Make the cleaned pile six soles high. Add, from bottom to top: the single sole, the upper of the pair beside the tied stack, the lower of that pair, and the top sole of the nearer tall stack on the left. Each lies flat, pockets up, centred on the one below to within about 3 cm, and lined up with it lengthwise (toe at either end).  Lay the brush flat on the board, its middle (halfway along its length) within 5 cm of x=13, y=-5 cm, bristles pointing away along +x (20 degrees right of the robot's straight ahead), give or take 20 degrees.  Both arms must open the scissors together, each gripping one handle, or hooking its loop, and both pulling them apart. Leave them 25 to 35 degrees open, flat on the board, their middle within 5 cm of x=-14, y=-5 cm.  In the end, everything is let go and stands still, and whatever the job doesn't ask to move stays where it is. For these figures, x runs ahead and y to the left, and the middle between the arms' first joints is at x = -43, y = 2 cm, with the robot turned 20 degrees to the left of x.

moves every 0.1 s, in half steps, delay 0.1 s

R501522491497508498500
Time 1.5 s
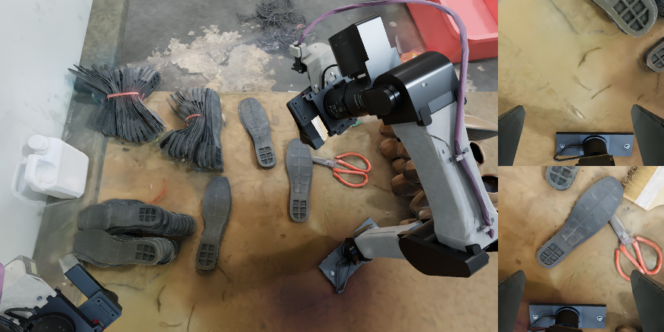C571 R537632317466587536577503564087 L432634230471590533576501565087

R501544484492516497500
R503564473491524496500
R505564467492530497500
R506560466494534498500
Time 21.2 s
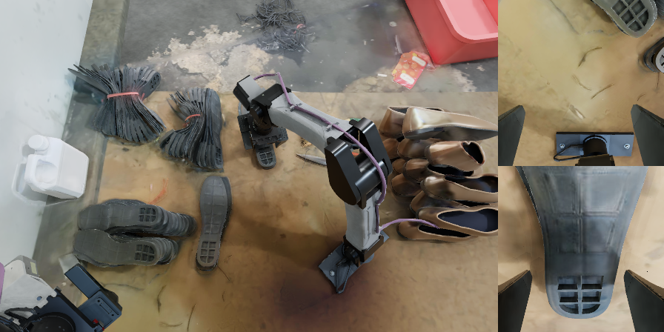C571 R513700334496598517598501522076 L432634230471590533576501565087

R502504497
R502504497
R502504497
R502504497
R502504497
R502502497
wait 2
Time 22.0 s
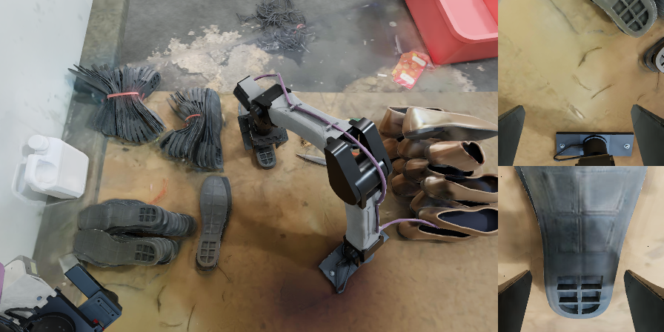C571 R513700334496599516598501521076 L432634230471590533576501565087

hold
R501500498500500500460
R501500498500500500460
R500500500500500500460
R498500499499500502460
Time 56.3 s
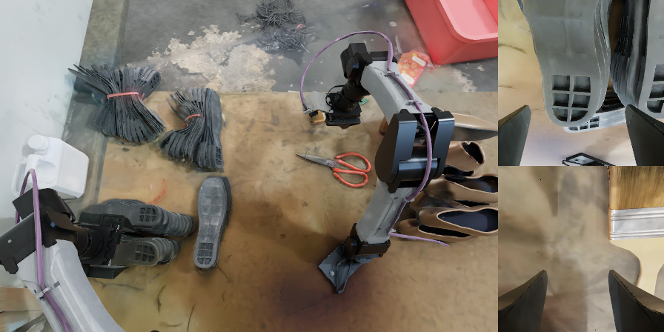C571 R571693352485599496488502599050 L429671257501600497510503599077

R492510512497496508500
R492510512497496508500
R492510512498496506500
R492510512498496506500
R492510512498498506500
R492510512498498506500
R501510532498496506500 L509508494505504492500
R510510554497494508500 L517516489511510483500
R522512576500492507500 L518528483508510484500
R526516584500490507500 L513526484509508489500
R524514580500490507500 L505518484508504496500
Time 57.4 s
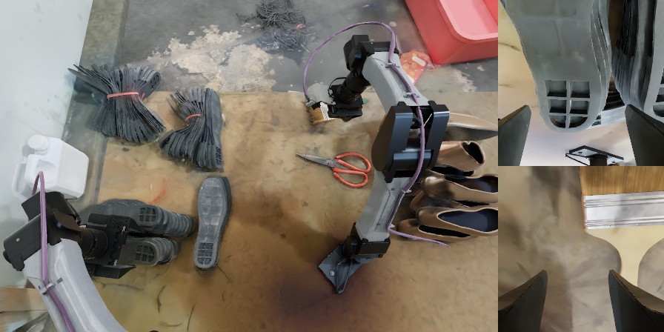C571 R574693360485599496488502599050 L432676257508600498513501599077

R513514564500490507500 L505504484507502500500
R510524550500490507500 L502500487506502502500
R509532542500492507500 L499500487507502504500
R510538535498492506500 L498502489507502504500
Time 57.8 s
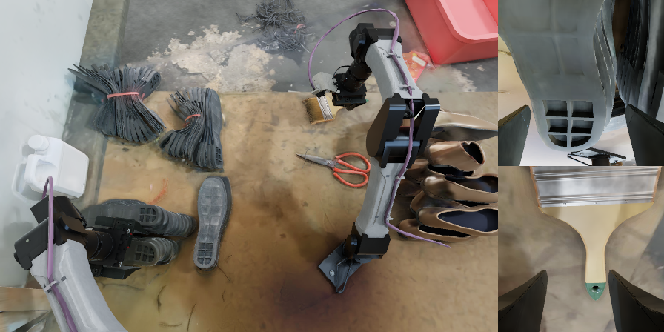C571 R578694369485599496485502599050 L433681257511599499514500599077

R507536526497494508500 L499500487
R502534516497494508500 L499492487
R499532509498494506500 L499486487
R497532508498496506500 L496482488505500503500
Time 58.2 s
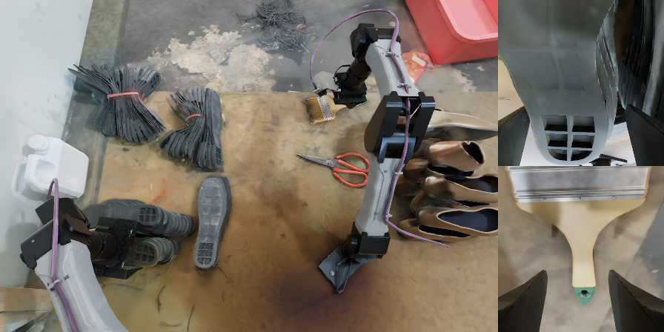C571 R580697372485599495484502599050 L433683257511599499514500599077

R496538502497496508500 L496482488505500503500
R497544498496496507500 L495482489505500503500
R497546493493496507500 L495482489505500503500
R496536495496496507500 L495482489507500504500
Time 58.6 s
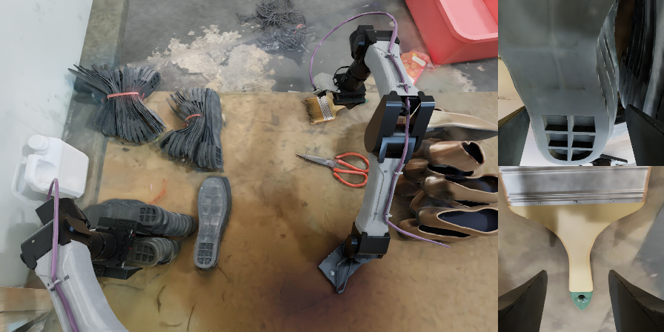C571 R580699373485599496484501599050 L433683257511599499514500599077

R497530498496496507500 L495482489507500504500
R495526497496498507500 L495482489505500503500
R497522498496498507500 L497482491505500503500
R497520498496498507500 L495482489505500503500
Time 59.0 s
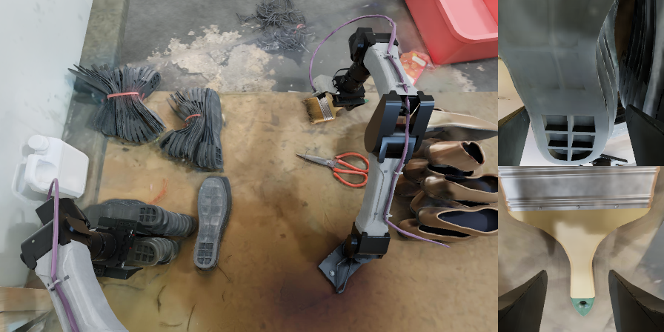C571 R580700372485599496483502599050 L433683257511599499514500599077

R497522498496498507500 L495482489507500504500
R496522499496498507500 L495482489507500504500
R496520499496498507500 L495482489505500503500
R497522501496498507500 L495482489505500503500
R496522502498498506500 L495482489505500503500
R496520502498498506500 L495482489507500504500
R497522498496498507500 L495482489507500504500
R497520498496498507500 L497484491
R497520498496498507500 L498490492
R496520499496498507500 L498492492
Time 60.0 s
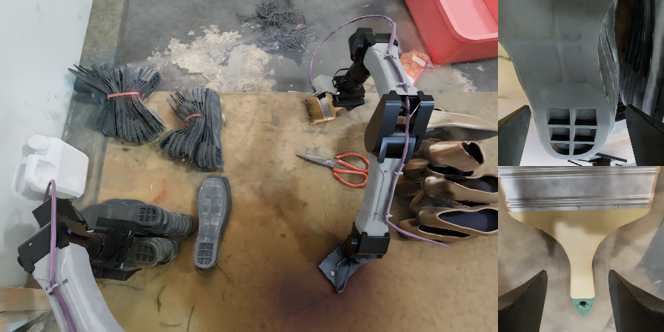C571 R580701372485599496483502599050 L433682256510599500514499599077

R496520499496498507500 L498492492
R496520502498498506500 L498492492
R496520502498498506500 L498492492
R496520499496498507500 L498492492
R497520498496498507500 L497492493
R497520501496498507500 L498494496
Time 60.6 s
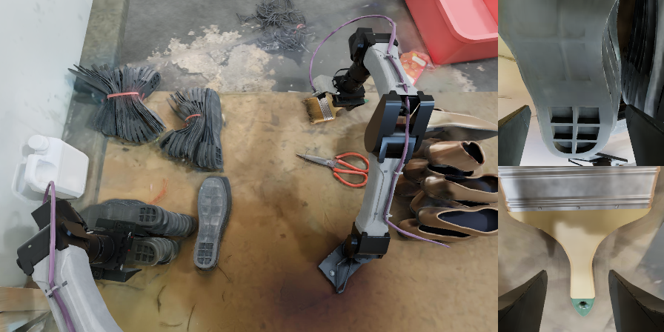C571 R580701372485599496483502599050 L433681256510600501514498599077

R497520501497498508500
R496520502498498506500
R496520502497496508500
R496520499496496507500
R496520499496496507500
R496520502498498506500
R495526504498496506500
R494532501496494507500
R494538501496494507500
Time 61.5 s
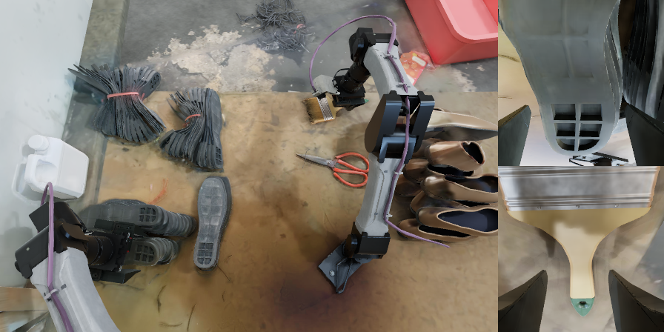C571 R580701373485599496483501599050 L433681255509600501514498599077

R494538501496494507500
R494538498494494506500
R493536496493494507500
R493536496493496507500
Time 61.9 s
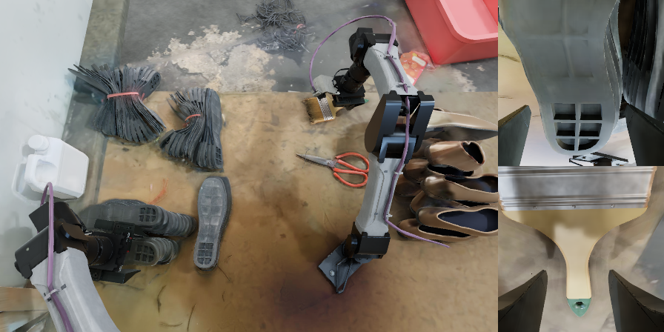C571 R580701373485599497482500598050 L433681255509600501514497599077

R493536496493496507500
R493536496493496507500
R493536496493496507500
R493536496493496507500
R493536496493496507500
R495530497494496506500
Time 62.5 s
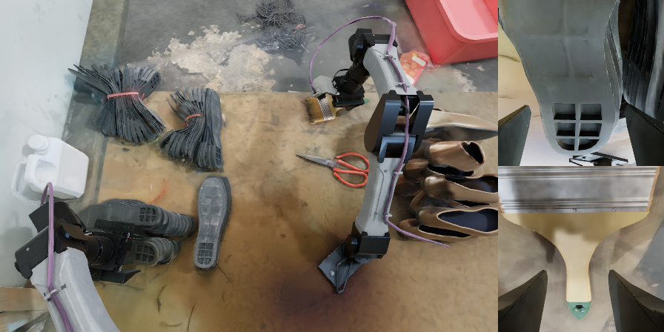C571 R580703373484599495481502598050 L433681255509600501514497599077

R496516499
R497512501
R497512501
R497512501498500503460 L500500500500500500460
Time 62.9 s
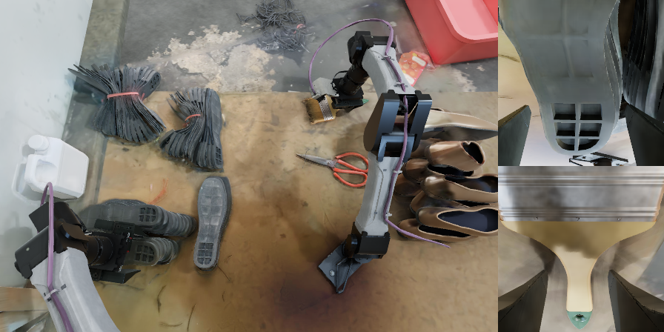C571 R580704373483598494480502598050 L433681255509600501514497599077

R497512501498500503460 L500500500500500500460
R498512499498500503468 L500500500500500500460
R498512496496500502478 L498500499500500500460
R498512496496500502478 L500500500500500500460
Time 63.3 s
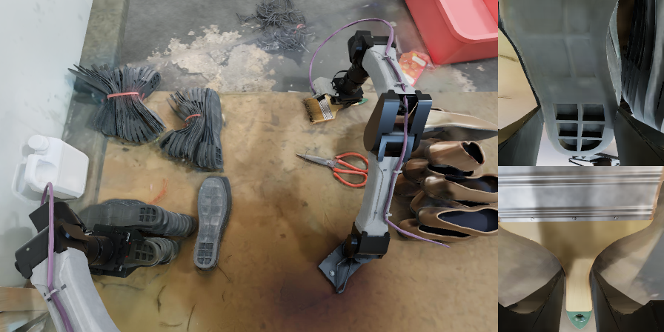C571 R579704374483598495480501598023 L433681256509600502514497599055

R498512496496500502478 L500500500497500501460
R498488496496510502490 L498480499498506511490
R498464496496520502490 L498460499497512522490
R483440496499534502490 L498438503496520536490
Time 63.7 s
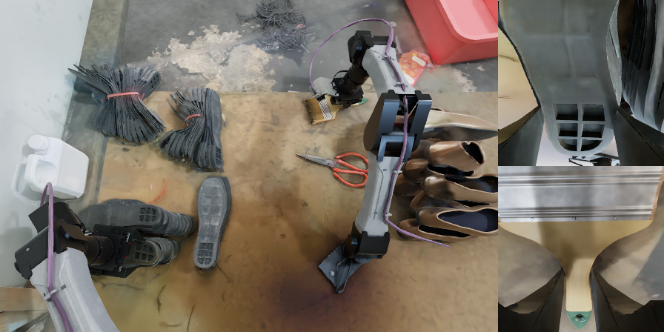C571 R579704373483598494481503598023 L433681255509600502515497599055

R471418505504546501490 L498424503495524544490
R443420503508552498490 L503430507496528543490
R419430499510554499490 L505444503496530538490
R421440496512542500490 L503462499496524528490
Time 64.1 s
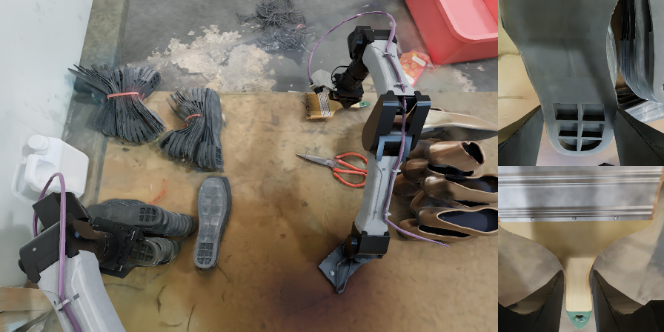C571 R577700371482598492501508600023 L435671256492600501526501596055

R418440489512542500490 L511474498495528518490
R419440485512544500490 L518484498496532514490
R422440487512544500490 L523490498496534509490
R414444484512544500490 L530494498496536509490
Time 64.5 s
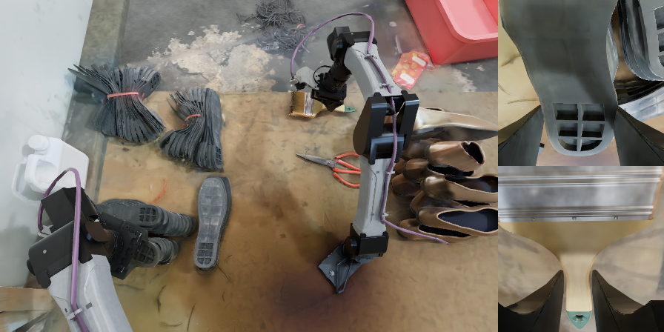C571 R565699368483598495519508598023 L437667255485599503539503592055

R410444484513546499490 L533496500497538508490
R420444483511544498490 L535498501497536508490
R419444485511544498490 L536498504498538506490
R418444487513546499490 L537498503498538506490
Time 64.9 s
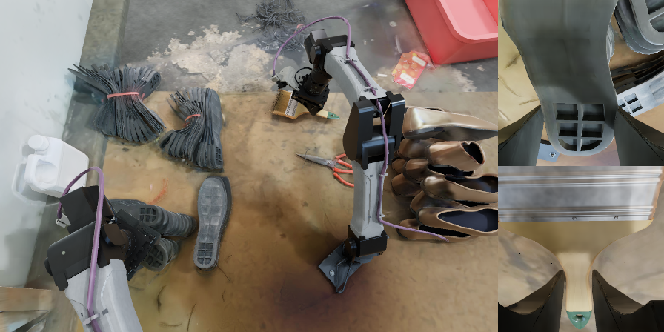C571 R551699365483599497536509593023 L443667255484598506554504584055

R424444488513544499490 L536498504498536506490
R421444486513546499490 L539500506499538504490
R418444487516546498490 L541502508499538504490
R422444492516544498490 L539502506501536503490
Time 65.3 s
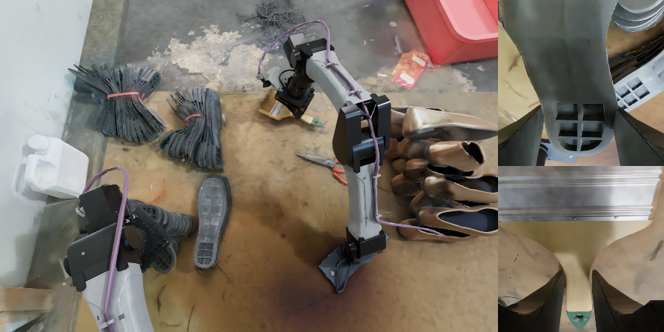C571 R539699361486599499552508585023 L448667255483598509568505573055

R417446491516544498490 L541504508499538502490
R412446495516546501490 L544504510499538502490
R416446500516544501490 L544506510497536501490
R413456498514546500490 L546508511496536499490
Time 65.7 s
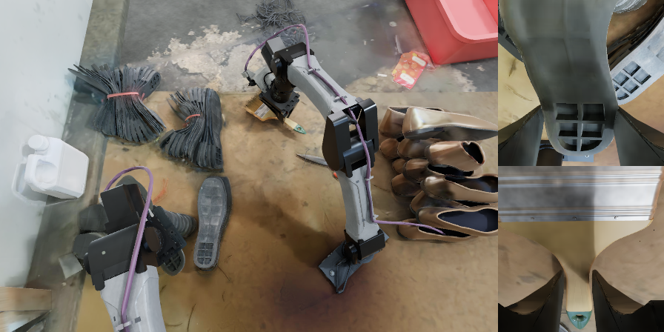C571 R527697358488599504567506574023 L454667255484598511580506559055

R412468495513548499490 L550510511492538497490
R422478492508546498490 L547512512492536497490
R421488489508548498490 L554518512489538495490
R418492494510552499490 L559526512484542495490
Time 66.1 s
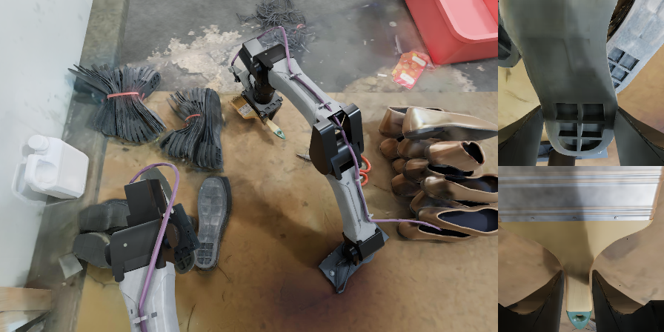C571 R514696355489599507579504561023 L461668257486598512589507544055

R436488499510544499490 L548526510484534495490
R451506501510544499490 L547536512483536493490
R468522505511546498490 L546542514482540495490
R486528510511536498490 L549558513476542494490
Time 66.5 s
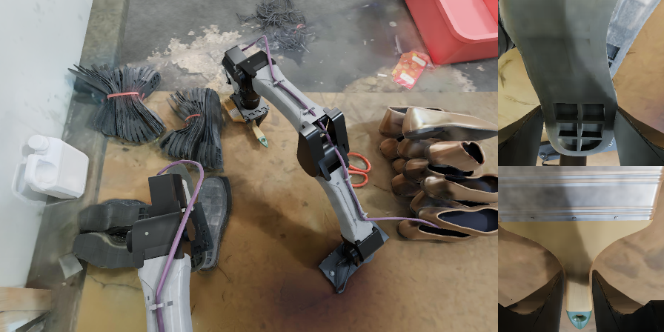C571 R504699353491599509590504544023 L468670258490599510596507527055

R502530504508524496490 L546568511471538493490
R507516500503514495490 L532558506474528495490
R507498500505508496490 L519552503479520496490
R506496499505508496490 L513546502482516498490
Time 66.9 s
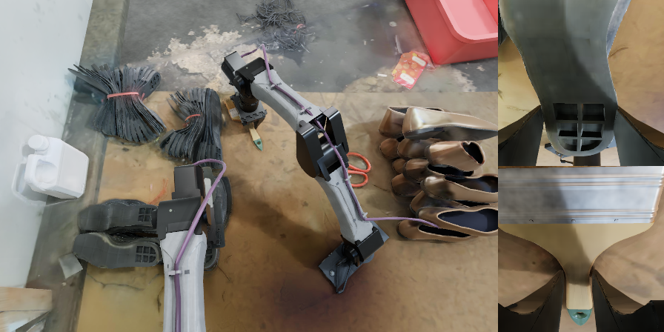C571 R503704354492599512593503536023 L474677259494600501599506510055

R506496499503508495490 L512548500482514498490
R506496499503508495490 L512550500482512498490
R503496499503506495490 L511542502485510497490
R503496499503506495490 L509538501489508498490
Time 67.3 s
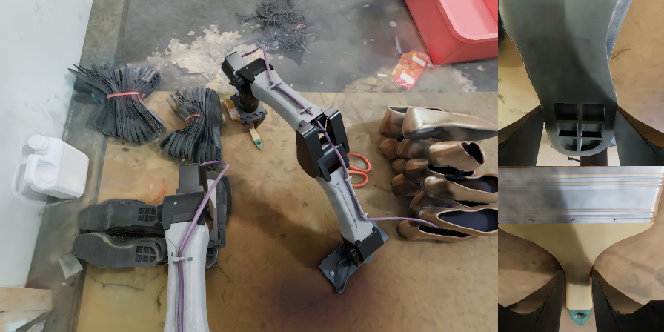C571 R503704354492599512593503536023 L474682259495600495600506505055

R503496499503506495490 L506536502491506499490
R504496501503508495490 L504536501491504499490
R504496501503508495490 L503536499491504499490
R503496499503506495490 L501536498491504499490
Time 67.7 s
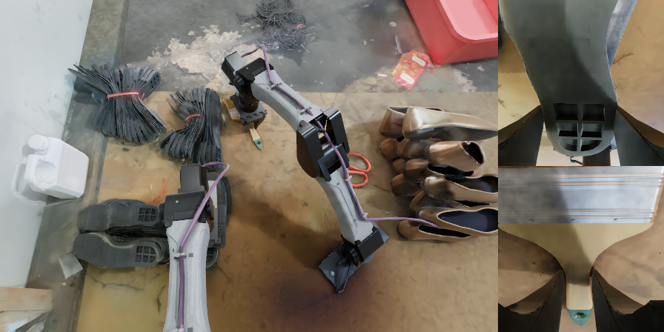C571 R503704354492599512593503536023 L474684259495600495600506503055

R503496499503506495490 L503530499491504499490
R504496501503506495490 L504526501491502499490
R504496501503508495490 L504524501493502500490
R503496499503506495490 L504522501493502500490
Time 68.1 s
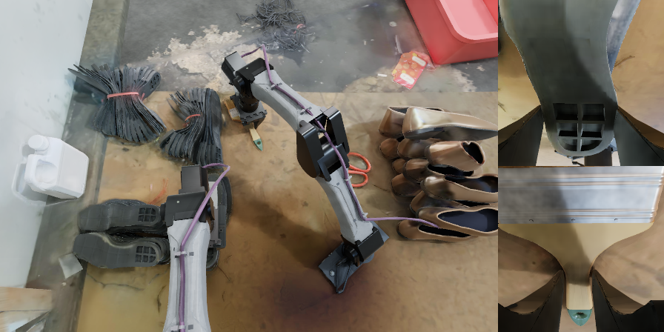C571 R503704354492599512593503536023 L473686259495600494600505502055

R503496499503506495490 L506522499491502499490
R503496499503506495490 L506520499491502499490
R504496501503508495490 L506520499493502500490
R504496501503508495490 L506520499493502500490
R504496501503506495490 L506520499491502499490
R504496501503506495490 L504520501493502500490
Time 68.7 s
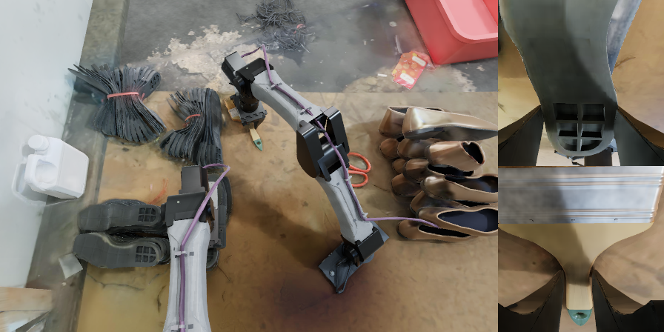C571 R503704354492599512594503535023 L473686259495600494600505502055

R506496502503504495490 L504520501493502500490
R506496502503504495490 L504520501493502500490
R506496502503504495490 L504520501493502500490
R506496502503504495490 L504520501493502500490
R506496502503504495490 L502516501494502498490
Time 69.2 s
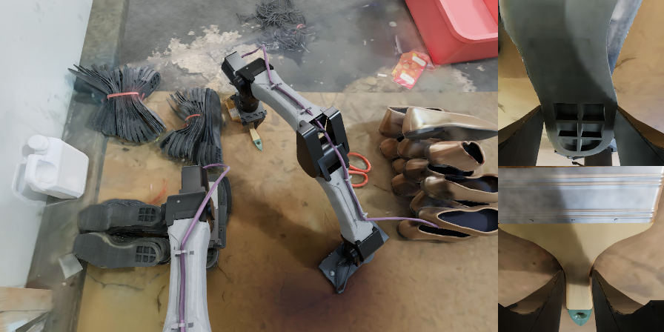C571 R503704354492599512594503534023 L474687259495600493600505502055

R506496502503504495490 L502510501
R506496502503504495490 L502502501
R506496502503504495490 L502502501
R506496502503502495490 L502502501
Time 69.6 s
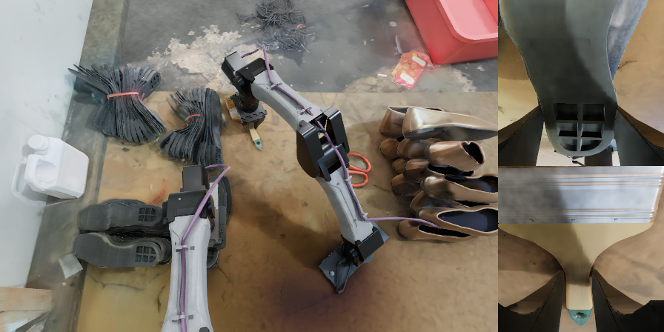C571 R503704353492599512594503533023 L474688259495599491600505502055

R506496502503502495490
R506496502503502495490
R506496502505500496490
R505496503505500496490
R506496502503500495490
R506496502503500495521 L502500501500500500523
R506496502503500495521 L502500501500500500523
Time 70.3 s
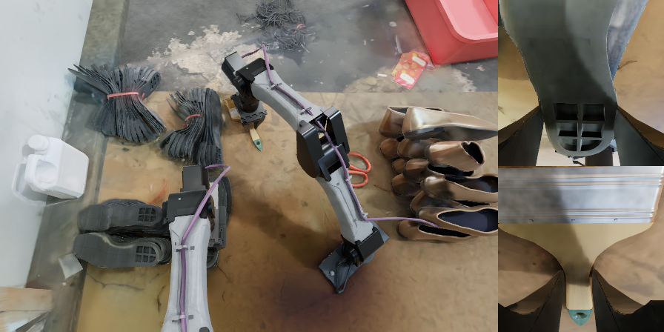C571 R504704353492599512594503533024 L473688259495599491600505502056

R506496502503500495518 L502500501500500500520
R501496498
R499496497
R499496497
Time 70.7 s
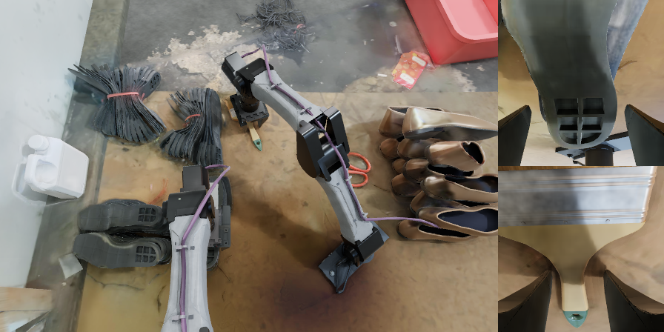C571 R504704354495599514595501532043 L473688259495599491600505502077

R498496496
R499476497503512499500 L503484502513502499500
R499458497504526498500 L502466504526504498500
R501440498509538497500 L501446498535508497500
R493424510517546499500 L500424500544510495500
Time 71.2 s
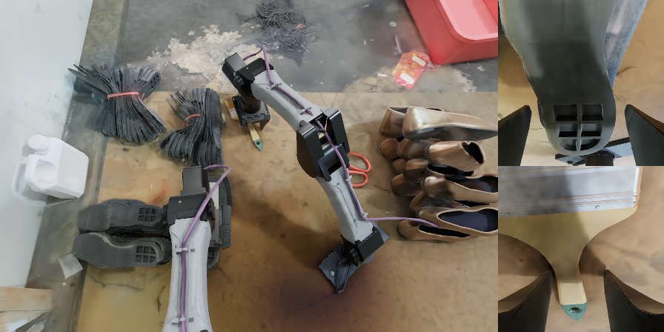C571 R507703352499599511597498525043 L474688260496600497600504501077

R499422509521550502500 L494420501548510496500
R504420508522552503500 L491428499547510495500
R518422498523552501500 L482436495544510495500
R532426488522552500500 L477438495542510494500
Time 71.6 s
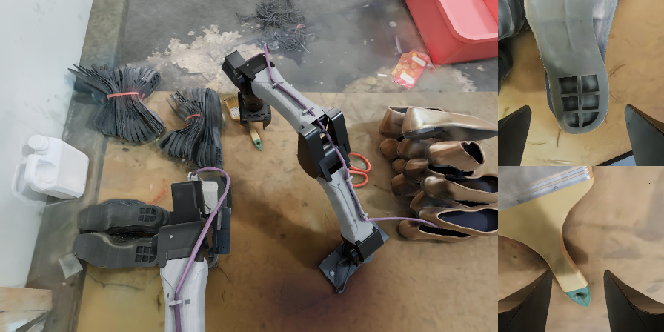C571 R509700351507599514600492501043 L474678261498597523600503496077

R544438481522554500500 L474444495540510493500
R550448482522554500500 L473448497539512495500
R551454484523554501500 L484464495527510496500
R555456489523556501500 L496478492514508497500
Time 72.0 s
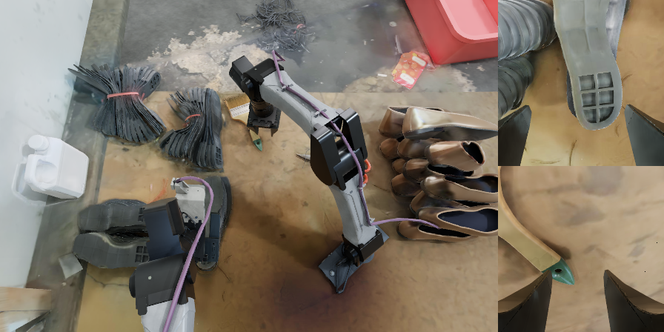C571 R516696344516598515596488476043 L469670262501590543600502494077

R559456491524556499500 L502488494507504497500
R559458491524556499500 L500490493
R557460490524554499500 L497490493
R557460490523554498500 L497490493
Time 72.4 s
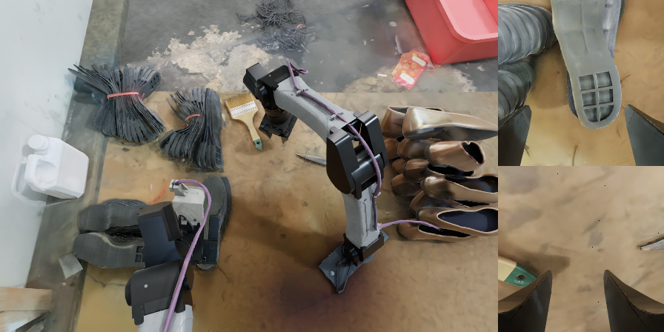C571 R526695338525596514586485451043 L469669262503589545600501491077

R557462490523556498500 L497490493
R558464488523556498500 L496490492
R559464486524556497500 L496490492
R559464486524554497500 L496490492
